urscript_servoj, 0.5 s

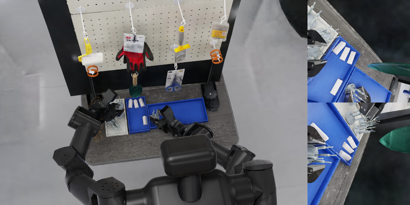R joints -28 -9 56 -53 -30 2 -4, 545 20 37, 73 49 -48, 56 -83 2, 40. L joints -45 32 -61 -52 30 13 -37, 583 193 79, 39 -59 -71, -83 -56 0, 27. Camera -262 144 1761, 45 -6 -89, -14 -99 0
servoj([-0.4847, -0.1557, 0.9750, -0.9259, -0.5250, 0.0291, -0.0659]) # right
rq_move(159) # right
servoj([-0.7915, 0.5619, -1.0583, -0.9096, 0.5252, 0.2309, -0.6502]) # left
rq_move(192) # left

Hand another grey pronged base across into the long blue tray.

servoj([-0.4446, -0.2286, 0.9742, -1.0737, -0.5373, 0.0829, -0.0999]) # right
rq_move(149) # right
servoj([-0.7916, 0.5907, -1.0556, -0.9736, 0.5378, 0.2693, -0.6399]) # left
rq_move(255) # left
